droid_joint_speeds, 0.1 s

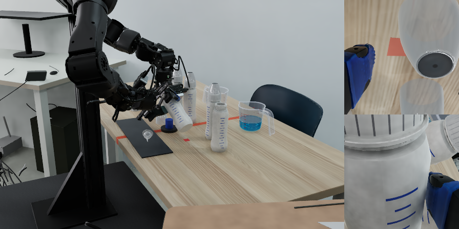R joints -24 42 -39 100 -28 -31 -8, 229 -119 135, 91 28 -30, 41 -50 76, 46. L joints -47 -13 79 60 -39 -29 70, 283 64 51, 0 7 -100, -99 -14 -1, 59. Camera -270 -1127 508, 42 84 -34, 90 -45 0

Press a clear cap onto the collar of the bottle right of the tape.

[0.00, 0.00, 0.00, 0.00, 0.00, 0.00, 0.00, 0.70, 0.25, 0.20, -0.29, -0.47, 0.51, -0.20, -0.36, 0.36]
